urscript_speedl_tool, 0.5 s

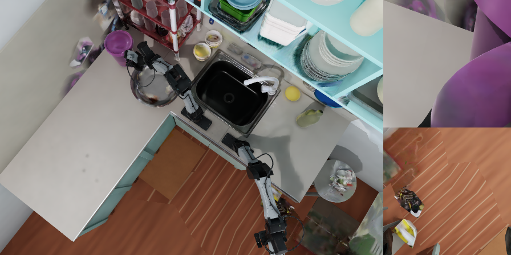R 394 1463 -328, 11 88 -47, -98 0 -21, 98. L -383 1540 663, -88 48 1, 2 3 100, 11. Camera 1656, 0 98 18, 100 0 0

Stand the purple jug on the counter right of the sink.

speedl(in_tool([0.000, 0.000, 0.000, 0.00, 0.00, 0.00]), a=5) # right
rq_move(0) # right
speedl(in_tool([-0.003, -0.001, 0.000, 0.00, -0.01, 0.00]), a=5) # left
rq_move(255) # left
